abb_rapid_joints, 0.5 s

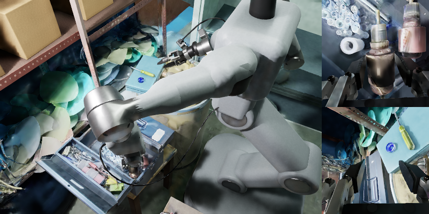R joints -90 65 14 143 81 -17 45, 368 -64 344, 75 40 -53, -18 -65 -74, 57. L joints -30 -34 133 -102 -75 6 -7, 299 334 49, 17 -14 -97, -75 -66 -4, 44. Camera -82 755 1109, 32 -58 -75, -87 -49 0
T_ROB_R: MoveAbsJ [-90.5,64.8,13.8,143.1,81.0,-16.6,44.7], vmax, fine, tool0;
T_ROB_R: g_MoveTo 57.0;
T_ROB_L: MoveAbsJ [-30.1,-33.7,132.6,-101.7,-75.0,5.5,-7.5], vmax, fine, tool0;
T_ROB_L: g_MoveTo 43.7;

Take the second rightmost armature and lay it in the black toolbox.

T_ROB_R: g_MoveTo 58.1;
T_ROB_L: MoveAbsJ [-25.7,-34.3,129.7,-99.1,-74.8,4.8,-7.6], vmax, fine, tool0;
T_ROB_L: g_MoveTo 0.2;
